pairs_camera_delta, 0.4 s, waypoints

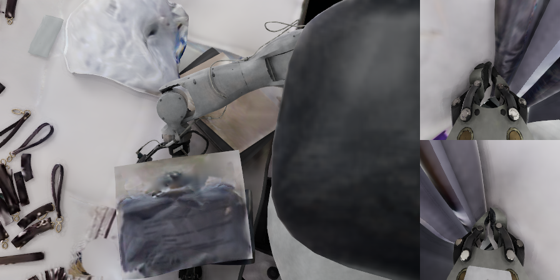R -73 138 926, 8 94 32, -5 -31 95, 0. L -53 336 885, -7 -61 79, -6 -78 -62, 0. Camera 944, 0 -21 -98

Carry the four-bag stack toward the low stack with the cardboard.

R: position x=+3 y=+12 z=-2 rotation rx=+0.4 ry=+0.3 rz=-0.1 | L: position x=-1 y=-12 z=+2 rotation rx=-0.3 ry=+0.0 rz=-0.1
